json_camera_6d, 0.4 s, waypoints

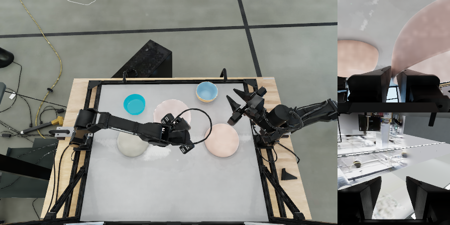R 252 -72 795, -68 -67 31, -73 66 -18, 37. L 74 84 947, 53 -14 84, -57 -79 23, 7. Camera 1016, -2 -42 -91
{"right": {"position": [0.252, -0.072, 0.795], "rotation": [0.078, 0.349, 0.934, -0.732, 0.656, -0.184], "gripper": 0.037}, "left": {"position": [0.074, 0.084, 0.947], "rotation": [-0.626, 0.601, 0.497, -0.572, -0.787, 0.231], "gripper": 0.007}}

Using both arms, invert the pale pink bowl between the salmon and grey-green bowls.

{"right": {"position": [0.248, -0.071, 0.795], "rotation": [0.041, 0.393, 0.919, -0.731, 0.639, -0.240], "gripper": 0.038}, "left": {"position": [0.075, 0.081, 0.944], "rotation": [-0.651, 0.554, 0.519, -0.539, -0.819, 0.198], "gripper": 0.000}}
